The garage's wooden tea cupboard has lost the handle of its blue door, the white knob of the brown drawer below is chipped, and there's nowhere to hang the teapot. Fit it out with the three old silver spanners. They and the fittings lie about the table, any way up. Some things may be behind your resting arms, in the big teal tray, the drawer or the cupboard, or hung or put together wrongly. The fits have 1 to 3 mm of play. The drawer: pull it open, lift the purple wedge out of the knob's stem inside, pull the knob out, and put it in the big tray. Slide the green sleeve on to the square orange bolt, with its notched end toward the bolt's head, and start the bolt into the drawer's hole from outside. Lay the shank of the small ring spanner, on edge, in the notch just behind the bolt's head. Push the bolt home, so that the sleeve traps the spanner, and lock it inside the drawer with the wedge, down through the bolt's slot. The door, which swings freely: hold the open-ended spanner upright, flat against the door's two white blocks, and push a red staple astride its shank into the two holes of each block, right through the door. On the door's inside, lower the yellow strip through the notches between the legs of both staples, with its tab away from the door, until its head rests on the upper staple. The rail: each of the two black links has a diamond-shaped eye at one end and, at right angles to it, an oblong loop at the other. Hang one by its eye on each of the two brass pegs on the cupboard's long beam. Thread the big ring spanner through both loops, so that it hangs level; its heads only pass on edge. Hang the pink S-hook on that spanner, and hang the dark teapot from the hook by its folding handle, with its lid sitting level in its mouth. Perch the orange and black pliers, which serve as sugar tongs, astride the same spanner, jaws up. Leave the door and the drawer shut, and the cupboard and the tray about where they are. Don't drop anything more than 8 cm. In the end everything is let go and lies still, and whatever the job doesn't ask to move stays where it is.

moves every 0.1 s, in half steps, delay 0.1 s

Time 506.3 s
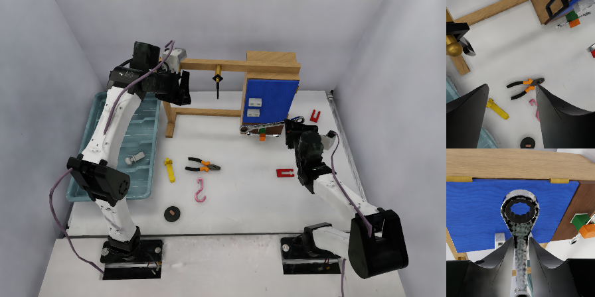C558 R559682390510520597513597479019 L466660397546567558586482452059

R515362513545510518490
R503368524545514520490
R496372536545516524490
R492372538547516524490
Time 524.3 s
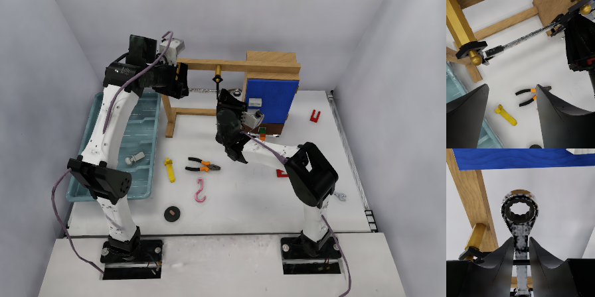C558 R502668412520499598498600501018 L464653400543562565587490452059

hold
R494502500
R484502503
R476502503
R472502501
R472502499
R474500499
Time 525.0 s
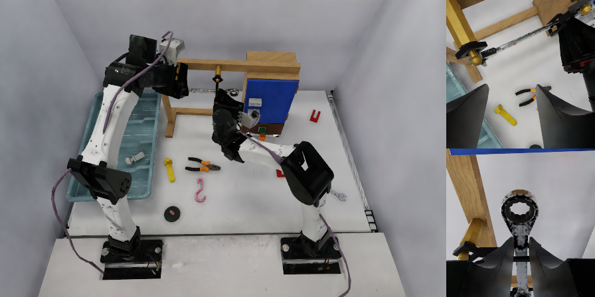C558 R498668412520500598498600501018 L464653400543562565587490452059

R484498501
R486500501
R486502501
R484502501
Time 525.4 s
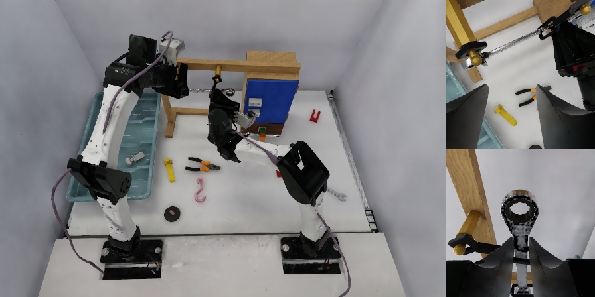C558 R495668412520499598498600501018 L464653400543562565587490452059

R480502501
R480502499
R482500501
R488500501
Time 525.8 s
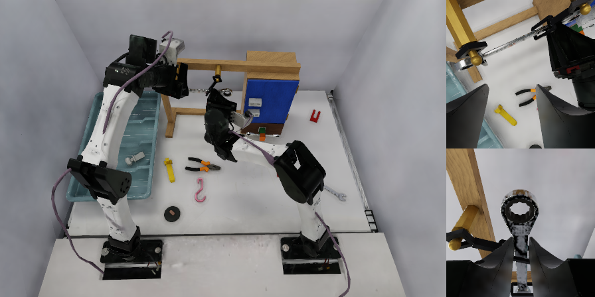C558 R493669413521499598497600501018 L464653400543562565587490452059

R492500498
R494502498
R496502498
R494502498
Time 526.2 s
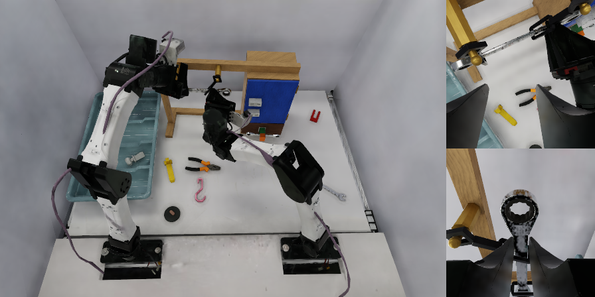C558 R492668413521499598497600501018 L464653400543562565587490452059

R494502498
R494502498
R494502498
R494502498
R496502498
R496502500
R496504500
R496504500
R496504500
R496504500
R496504500
R496504500
R498504500
R498504500
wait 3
R498504500
hold
hold
R496508500
R494514498
R494520498498498498490
R492526498
R492526498
R492524498
R492524496496496498490
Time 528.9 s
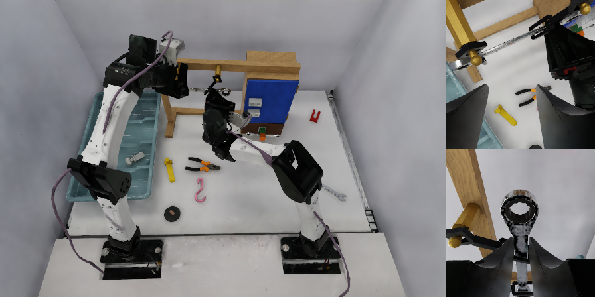C558 R492668413522499598496600502018 L464653400543562565587490452059

R492524496496496496490
R492524496496496496490
R492524496496496496490
R492524496496496496490
R492524496496496496490
R492524496496496496490
R492524496496496496490
R492524496496496496490
R494524496496496496490
R494524498496496496490
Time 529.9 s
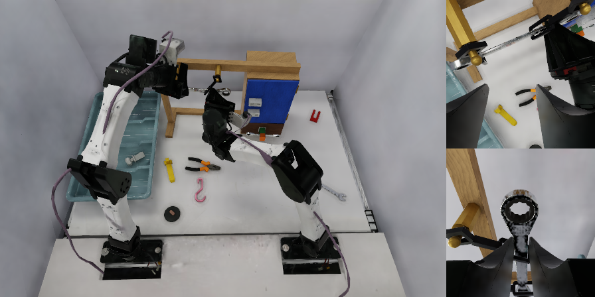C558 R492668413522499598495600502018 L464653400543562565587490452059

R494524498496496494490
R494522498496496494490
R494522498496496494490
R494522498494496494490
R494522498496496494490
R494522498494496494490
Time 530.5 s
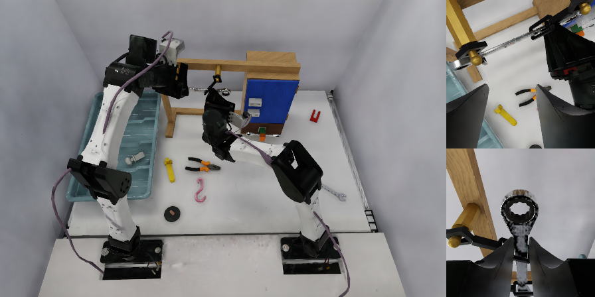C558 R492668413522499598495600503018 L464653400543562565587490452059

R494522498494496492490
R494522498494496492490
R496522498496496492490
R496522498494496492490
R494522498496496492490
R496522498494496492490
R494522498494496492514
R496522498494496492514
R496522498494496492513
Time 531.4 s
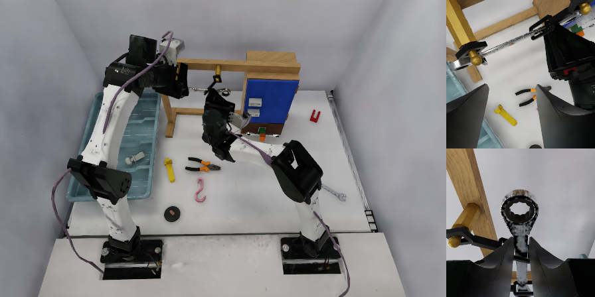C558 R492669413521499598494600502024 L464653400543562565587490452059

R496518498496498494500
R496516498496498494500
R496516498496498494500
R496516498496498492500
R491516478496498492500
R488516459496498492500
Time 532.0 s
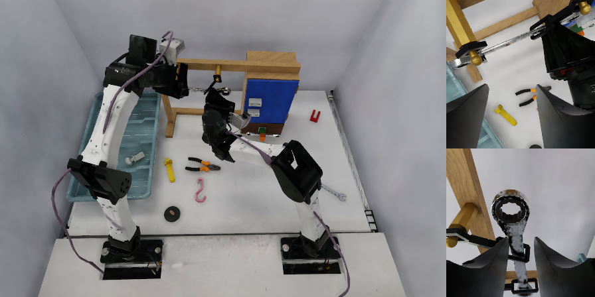C558 R491669413521499598494600502031 L464653400543562565587490452059

R488516459496498492500
R486514451496496492500
R486508451496496490500
R488506449494496490500
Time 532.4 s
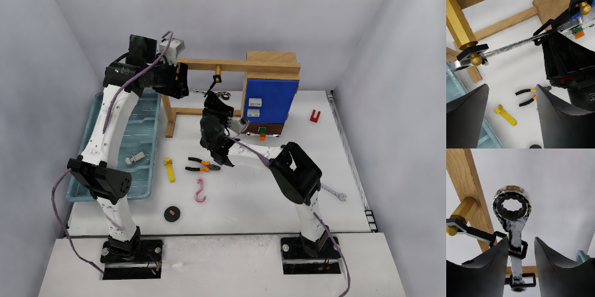C558 R490670409523499597493600503032 L464653400543562565587490452059

R486504451494494490500
R488504457493494488500
R492504462493496488500
R515496475496502490500
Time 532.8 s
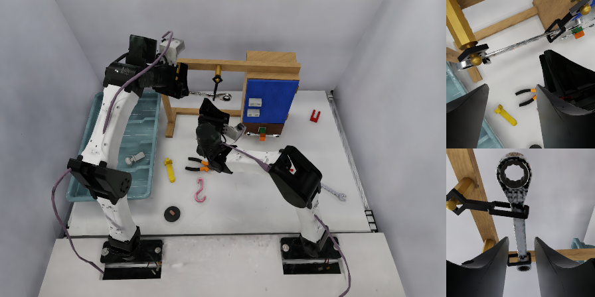C558 R485672402518499598494600502032 L464653400543562565587490452059

R529490485498508492500
R533488484498510492500
R531486487498510494500
R532484489498510494500
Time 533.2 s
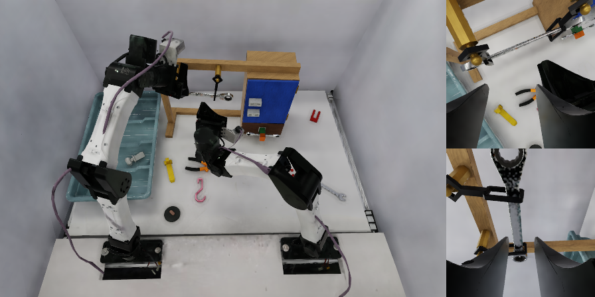C558 R483673399515500599495600501032 L464653400543562565587490452059

R536484494498512494500
R538486498498512494500
R538488500498512494500
R538490500498512494500
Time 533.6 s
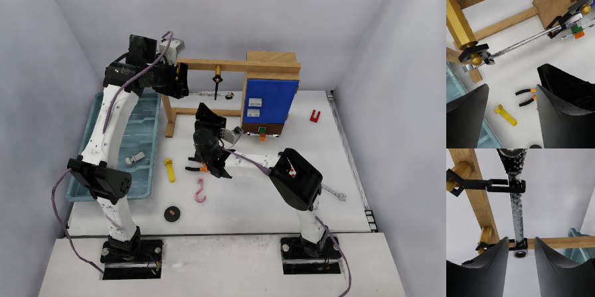C558 R483673398514500599494600501032 L464653400543562565587490452059

R538488500498512494500
R538488500498512494500
R538488500498512494500
R538488500498512494500
R538490500498512494500
R536490500498512494500
R528494503498510494500
R520504505498508492500
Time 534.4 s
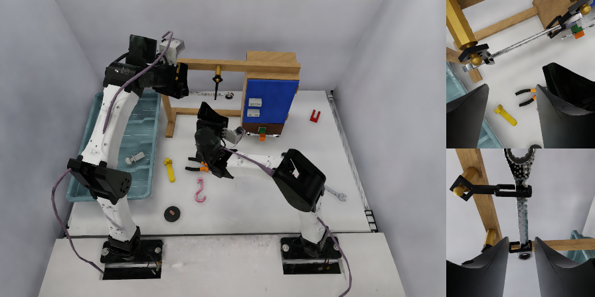C558 R485670397516500599494600502032 L464653400543562565587490452059

R518508505496506492500
R516508505496506492500
R516508505496506492500
R516506505498506494500
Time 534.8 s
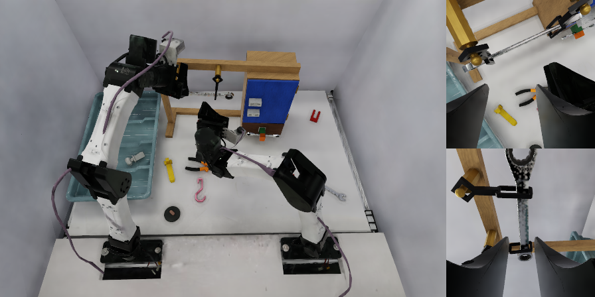C558 R485671397517500599495600501032 L464653400543562565587490452059

R518504505498506494500
R518504505498506494500
R518504505498506494500
R516502505498506494500
R516502505498506494500
R516502505498506494500
R516502505498506494500
R516502505498506494500
R514502505498506496500
R510500504
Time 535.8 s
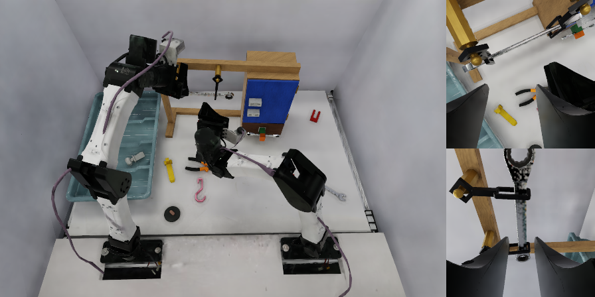C558 R486671397518500598496600500032 L464653400543562565587490452059

R508500502
R506500502
R504498502
R504498502
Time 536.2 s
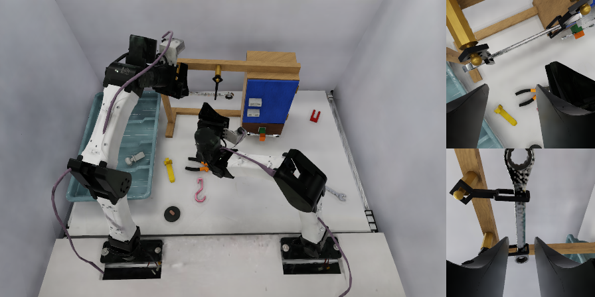C558 R486671397519501598497600500032 L464653400543562565587490452059

R504500502
R504500502
R530512497490496500506 L511506481500496490500
R556526489482494501506 L520514465501490482500
R577536482472490503500 L530520449501486474500
R560526489478490507500 L526494457507488476500
R551540488472488507506 L526476467517484473494
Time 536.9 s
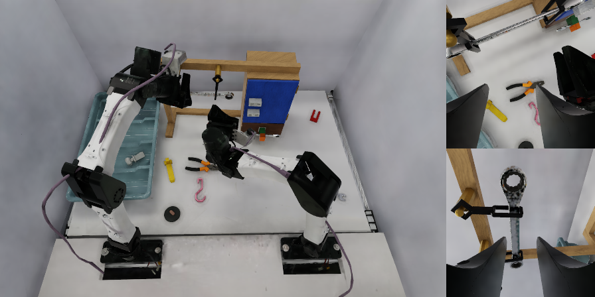C558 R496672395518508598498600493037 L467660394545564562588483455059

R549560486466486504506 L527482471517480471494
R559576481460484502500 L528508459511478469495
R571572479458486502506 L532510452508476466500
R571568477456484504506 L530504457512472463500
